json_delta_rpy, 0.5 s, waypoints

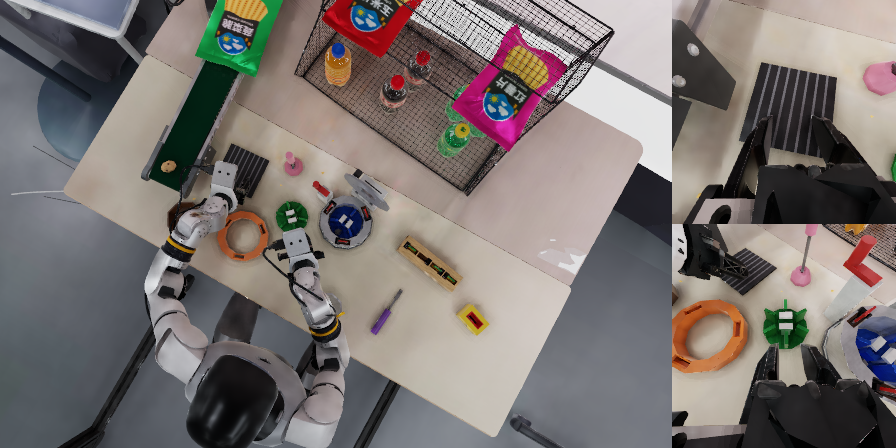R 297 77 58, 51 49 -71, 69 -72 0, 23. L 354 275 15, 65 15 -75, 26 -97 3, 43. Camera 263 -42 1268, 8 4 -100, 47 -88 0

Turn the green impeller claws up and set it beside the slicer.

{"right": {"position": {"x": 0.0, "y": 0.2, "z": 0.2}, "grip": 0.30}, "left": {"position": {"x": -14.0, "y": 18.4, "z": -4.0}, "rotation": {"roll": 1.6, "pitch": 1.4, "yaw": 1.7}}}
